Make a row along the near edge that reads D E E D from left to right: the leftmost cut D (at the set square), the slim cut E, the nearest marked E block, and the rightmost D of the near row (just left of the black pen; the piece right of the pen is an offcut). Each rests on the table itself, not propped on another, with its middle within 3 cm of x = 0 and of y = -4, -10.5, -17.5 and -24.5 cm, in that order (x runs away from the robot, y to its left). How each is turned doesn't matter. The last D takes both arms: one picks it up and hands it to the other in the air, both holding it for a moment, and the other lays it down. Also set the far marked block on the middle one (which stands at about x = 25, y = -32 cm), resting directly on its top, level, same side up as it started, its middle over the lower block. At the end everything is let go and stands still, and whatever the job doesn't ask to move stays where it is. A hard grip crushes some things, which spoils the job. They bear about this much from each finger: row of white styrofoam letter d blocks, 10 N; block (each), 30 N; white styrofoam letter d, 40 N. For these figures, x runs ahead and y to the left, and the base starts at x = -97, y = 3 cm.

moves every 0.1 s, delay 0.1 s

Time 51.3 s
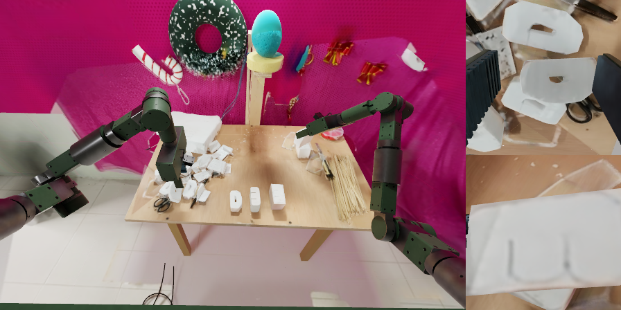C545 R572628406458577547586517549069e600623306 L459631353500600500500500400056e391597326 E500546

hold
hold
hold
R500500500501500499517 L503509500500500499530
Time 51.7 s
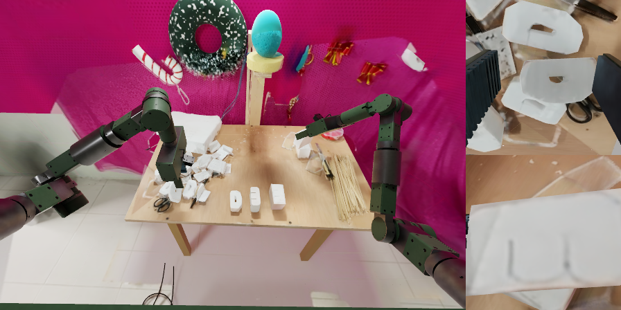C545 R572629406458577547586517549069e600623306 L459631353500600500500500400056e391598326 E500546

R500500500501500499517 L506518501500499499530
R502489501500500500506 L505520501499499500514
R503477502 L504518501
R506467495 L502516500
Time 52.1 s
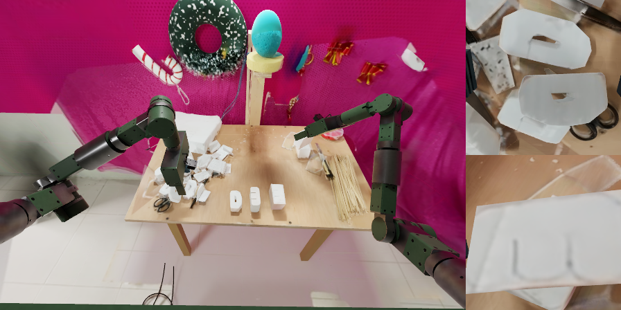C545 R572627405458578547586517549086e600623306 L460637353501600500501500400087e391601324 E500546

R508460487 L501515500e505516492
R509470468 L500514500e506517491
R509482451 L501514499
R508491453 L500514499
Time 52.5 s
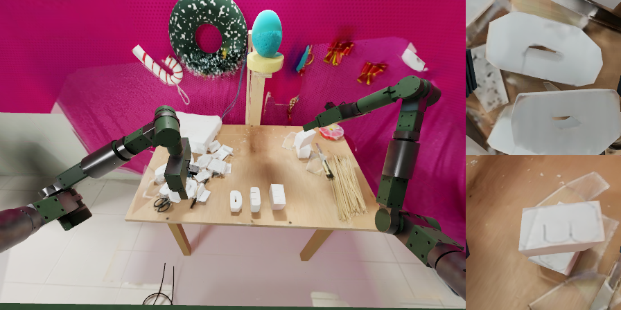C545 R575612396458577548586517549086e602620309 L461643353501600500501500400087e393606321 E500546

R507493462 L500514500
R504496480 L500508500e504510494
R501499494e506502497 L500503500e504507496
Re505500499
